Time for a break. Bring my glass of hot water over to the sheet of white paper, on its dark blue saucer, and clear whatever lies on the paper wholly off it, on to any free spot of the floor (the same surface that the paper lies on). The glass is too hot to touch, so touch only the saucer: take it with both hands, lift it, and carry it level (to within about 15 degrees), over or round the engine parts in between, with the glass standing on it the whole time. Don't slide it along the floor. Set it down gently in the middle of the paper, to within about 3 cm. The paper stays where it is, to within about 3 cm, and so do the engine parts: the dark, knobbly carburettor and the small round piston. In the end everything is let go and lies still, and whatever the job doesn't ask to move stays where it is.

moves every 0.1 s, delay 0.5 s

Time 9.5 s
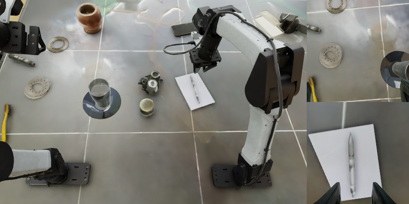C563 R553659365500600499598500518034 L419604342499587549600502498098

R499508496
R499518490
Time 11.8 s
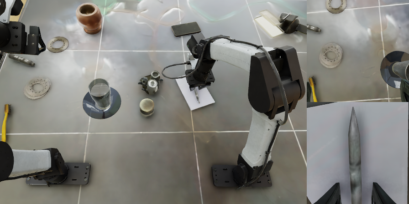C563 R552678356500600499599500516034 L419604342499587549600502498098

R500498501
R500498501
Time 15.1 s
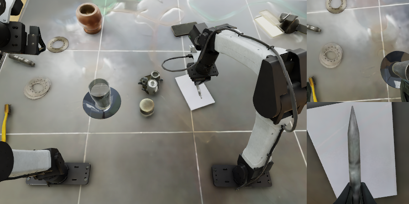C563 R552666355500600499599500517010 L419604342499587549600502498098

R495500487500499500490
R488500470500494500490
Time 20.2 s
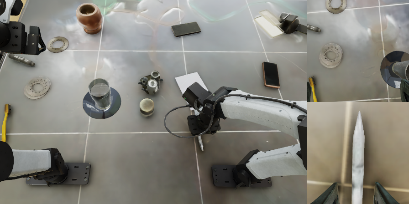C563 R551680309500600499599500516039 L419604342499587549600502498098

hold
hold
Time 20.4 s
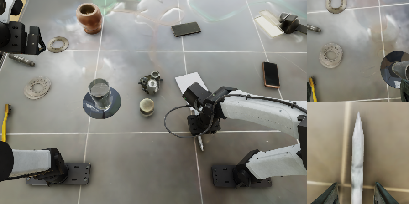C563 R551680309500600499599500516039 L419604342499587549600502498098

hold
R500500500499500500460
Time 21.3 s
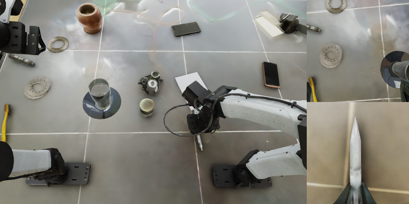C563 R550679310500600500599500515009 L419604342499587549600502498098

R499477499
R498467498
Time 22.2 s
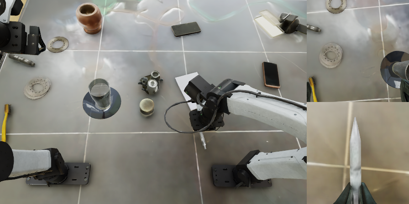C563 R551670309501600499599499515009 L419604342499587549600502498098

R497496498
R498496498
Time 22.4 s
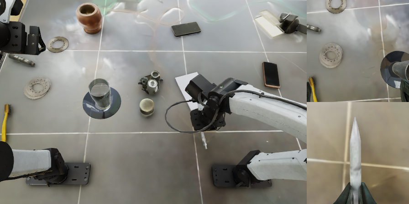C563 R551669309501600499599499515009 L419604342499587549600502498098

R498498499
hold
hold
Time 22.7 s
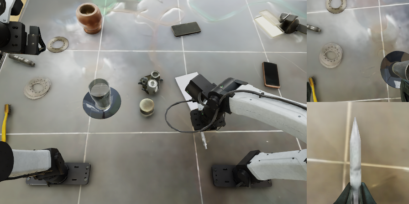C563 R551669309501600499599499515009 L419604342499587549600502498098

hold
hold
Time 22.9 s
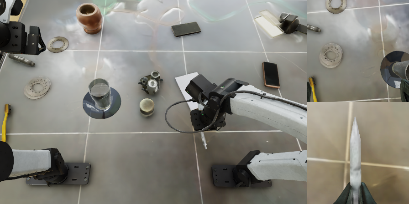C563 R551668309500600500599500515009 L419604342499587549600502498098

R504506493499503499491
R509512485497506497491
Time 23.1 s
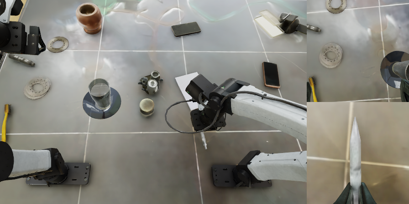C563 R551668308500600500599500515009 L419604342499587549600502498098

R511523482495516496491
R513533482493525494491
R510534486494527495491
R510533487495527495491
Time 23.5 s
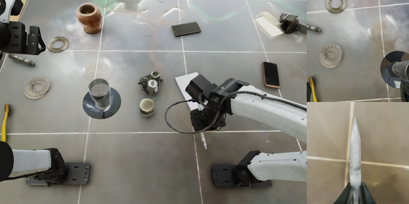C563 R551668308500600500599500515009 L419604342499587549600502498098

R510528488496519496491
R510525488496511496491
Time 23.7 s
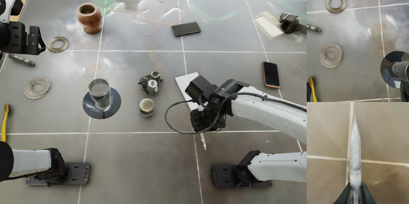C563 R551669307500600500599500512009 L419604342499587549600502498098

R504513495498505498491
R498503502500503501491
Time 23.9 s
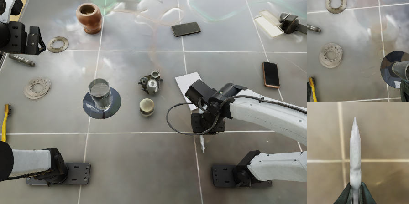C563 R552672306501600499600499500009 L419604342499587549600502498098

R498502502
R499502502
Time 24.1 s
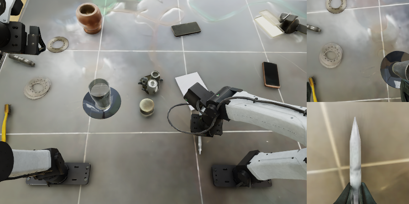C563 R552676306501600498599499488009 L419604342499587549600502498098

R500502502
R500502502
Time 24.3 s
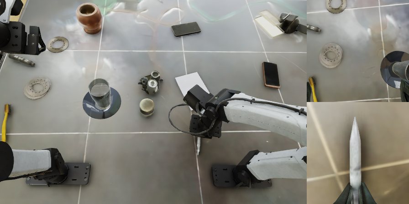C563 R552678305501600498598499482009 L419604342499587549600502498098

R500502502
R500502502
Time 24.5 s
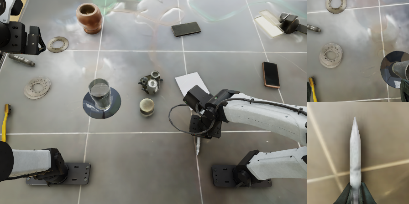C563 R552678305501600498598499481009 L419604342499587549600502498098

R501502501
hold
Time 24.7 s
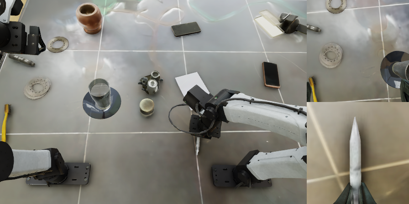C563 R551678305501600498598499481009 L419604342499587549600502498098

R501502499
R501502499
R501502499
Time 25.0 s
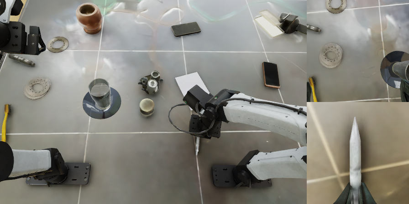C563 R551678306500600498598500481009 L419604342499587549600502498098

R501501499
hold
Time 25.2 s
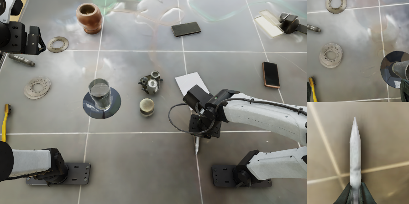C563 R551678306500600499598500481009 L419604342499587549600502498098

hold
R501501499500500499525 L500504500
R501501499500500499525 L501507500
R501494499500500499518 L502518500500502496495
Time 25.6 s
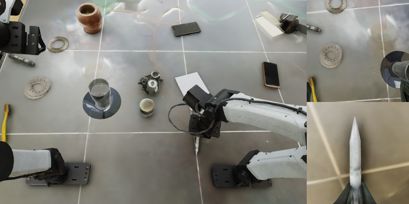C563 R551679306500600498598500481009 L419604342499587549600502498098

R501488500 L502525499500503492495
R493472503502500501500 L506535499500506484483
R484459506504501502500 L509542500500510478485
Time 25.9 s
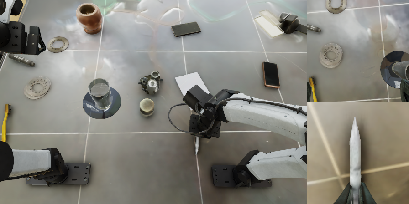C563 R551679306500600498598500481012 L419604342499587549600502498098

R461457511517507509500 L514548500500513473476
R444462513528513515500 L518550501501515471482
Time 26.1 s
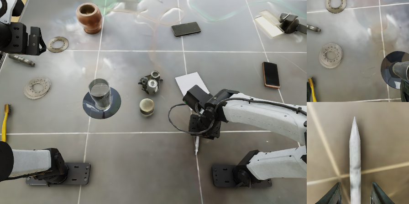C563 R551679306500600498598500480033 L419606343500587548600502498097

R437475512533520517500 L520550503502516469475
R436484514535526518500 L519551503503516468482
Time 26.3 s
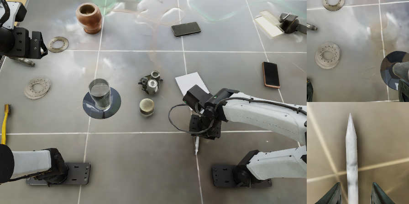C563 R552677305502600496598497480033 L418611343503588548600498498090

R439492516536530517500 L519550503504516467479
R445499517536532516500 L518548504505516467487
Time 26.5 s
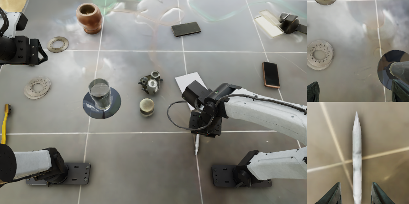C563 R548671306500600499598499480033 L417620343513588546599487496075

R449501520537533515500 L520546505506515468493
R448495524539533517500 L520544505508513469500
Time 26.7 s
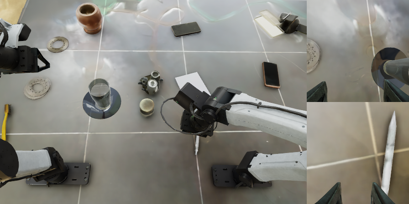C563 R537666307490599513597512479033 L418629343527585544596474492058

R444490528536529517500 L522538504509509477500
R444488529532524515500 L522533504509505485500
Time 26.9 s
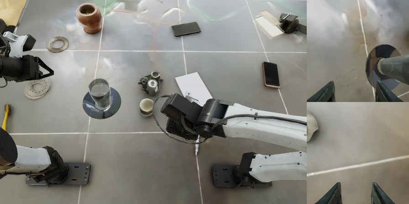C563 R523664308478592532592530475033 L419639343542581541590459487042

R456491529522516509500 L523520503507503491500
R466494526515510505500 L524514501504501493500
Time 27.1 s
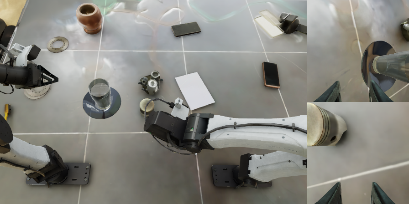C563 R511666308476584549585542470033 L421649343558573536581444483033

R479496522509506501500 L523508499501501493500
R487498518506503500500 L520504497498499493500
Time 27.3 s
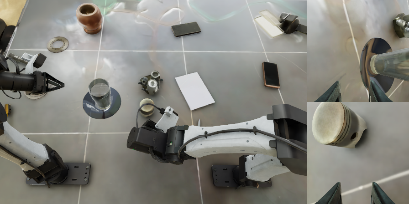C563 R500668310477572565577554467033 L424659344570564532571433478032

R496497515505503499500 L514500498499499494500
R500496510505502497500 L510497498499499495500
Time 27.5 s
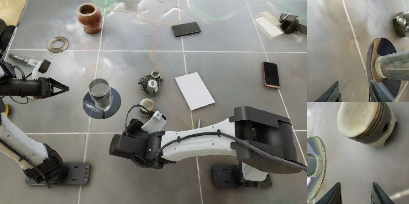C563 R490669314479561576569564467033 L426665345573559534568431474032

R501496507504501497500 L507495499500500495500
R502496506504501497500 L507494500501500496500
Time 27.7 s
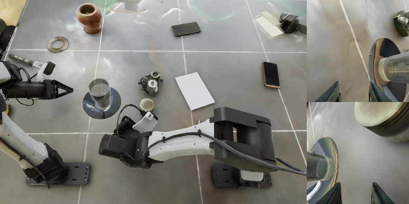C563 R483669317480556580566568468033 L429668345574558534567432470032

R502496506504501497500 L506495500501500496500
R502496506504501498500 L506495500501500496500
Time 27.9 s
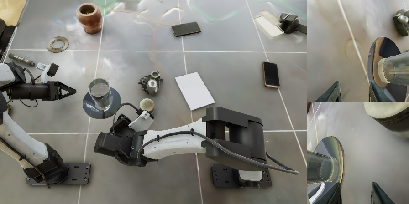C563 R481670319480555581564570468033 L431669345574558534566431471032

R502497505503501498500 L505495500501500496500
R502498504 L504496500
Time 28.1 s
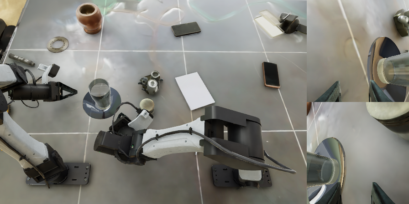C563 R481670320481555581564570468033 L431670344575557534566430472032

R501499502 L502498500
hold
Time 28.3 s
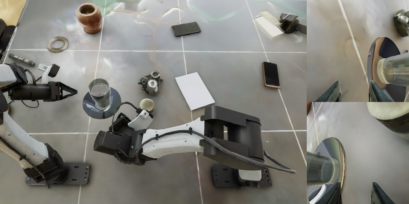C563 R481670320481555582564570469033 L431670345575557534566430472032

hold
hold
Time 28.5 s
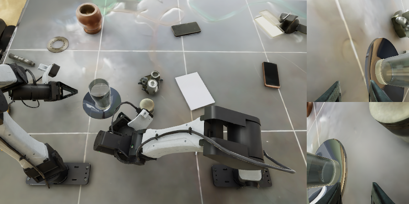C563 R481669320481553582565570469033 L432669345576556534565429472032

hold
R498502502 L502501500
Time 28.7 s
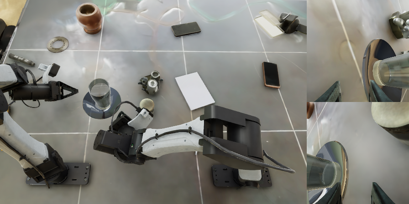C563 R481669321482553583565570470033 L433669345577554534564428472032

R497503504 L505503500
R493506509 L511505500
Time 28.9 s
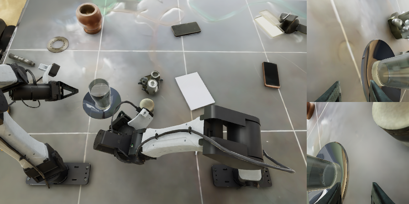C563 R481669321482552583565570470033 L433668345577554534563428472032

R490508513 L515506501
R488510514 L517506501
R488511514 L517506501
